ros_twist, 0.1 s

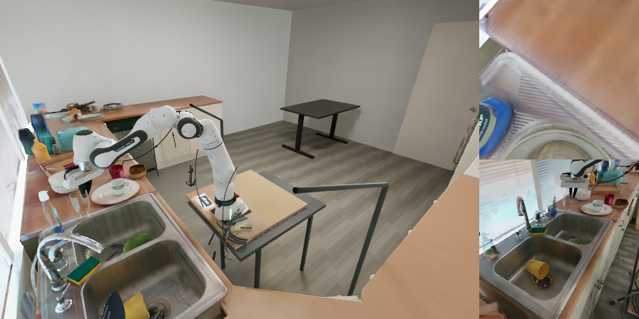R 665 -257 149, 23 -12 -97, -78 -62 -11, 7. Camera 645 979 814, -55 -71 -44, -79 62 0

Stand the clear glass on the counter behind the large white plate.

twist: {linear: {x: -0.025, y: -0.271, z: 0.038}, angular: {x: -0.01, y: -0.02, z: -0.85}}
gripper: {position: 0.000}
